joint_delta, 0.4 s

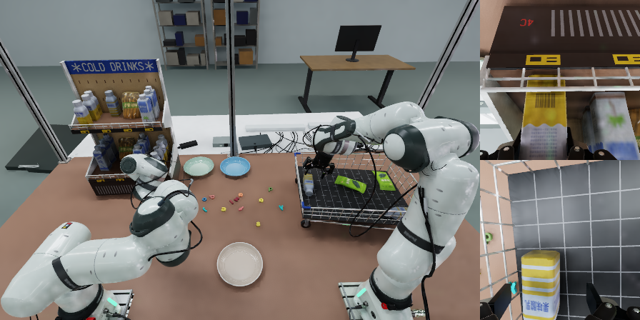R joints 24 7 -16 -128 18 139 7, 546 -413 173, 5 19 -98, -20 -96 -19, 87. L joints 84 -76 -97 -131 -131 144 -118, 651 428 212, 79 2 -61, -1 100 2, 46. Camera -361 8 996, 79 -3 -61, -4 -100 0

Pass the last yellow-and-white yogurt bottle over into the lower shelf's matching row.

R494547518496540547476499 L513484488514470504505460
